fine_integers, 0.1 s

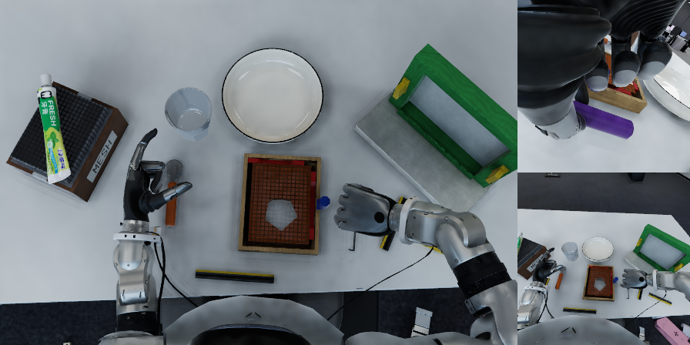R 234 -162 38, 18 -5 -98, -8 -100 3, 15, tips 8 -78 134, 6 -106 134, 13 -74 87, 27 -78 83, 40 -81 75. L 289 135 120, 52 -82 25, 84 54 -1, 83, tips -15 45 135, -16 149 127, 5 79 82, 19 82 79, 34 82 75. Camera 61 -6 947, 25 1 -97, 4 -100 0
23407,-16168,3805,30872,-1262,2833,1522,778,-7820,13414,567,-10647,13389,1307,-7400,8718,2685,-7802,8258,3984,-8088,7457,28867,13536,12028,6498,12003,-8578,8252,-1463,4544,13544,-1582,14886,12706,498,7876,8211,1936,8236,7918,3393,8245,7525

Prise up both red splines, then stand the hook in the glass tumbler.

23533,-14186,8166,31853,-197,3015,0,775,-7810,13419,567,-10648,13389,1307,-7400,8718,2685,-7802,8259,3984,-8088,7456,29196,10016,14163,9085,10689,-10050,7294,-1335,4897,13606,-1427,14495,12908,498,7876,8212,1936,8236,7918,3393,8245,7525
